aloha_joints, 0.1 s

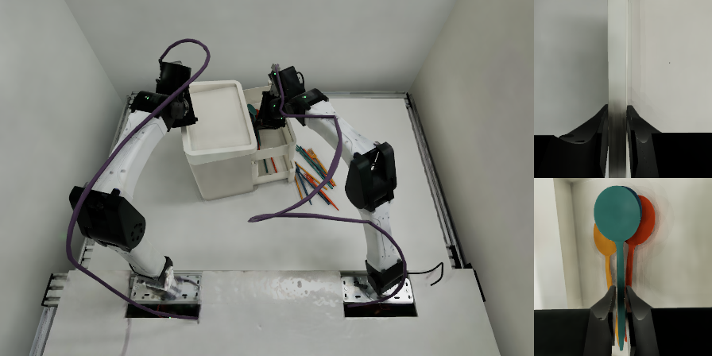R joints 32 124 118 -38 -13 34, 456 41 189, 46 54 -70, 19 -83 -52, 6. L joints -14 94 96 -50 -20 -20, 415 254 262, 69 18 -70, 25 -97 0, 15. Camera -175 12 950, 50 0 -87, 1 -100 0
[-0.243, 1.635, 1.676, -0.878, -0.354, -0.349, 0.17, 0.551, 2.171, 2.057, -0.667, -0.232, 0.589, 0.07]

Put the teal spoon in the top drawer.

[-0.237, 1.653, 1.681, -0.888, -0.347, -0.356, 0.00, 0.566, 2.129, 1.984, -0.580, -0.185, 0.600, 0.00]
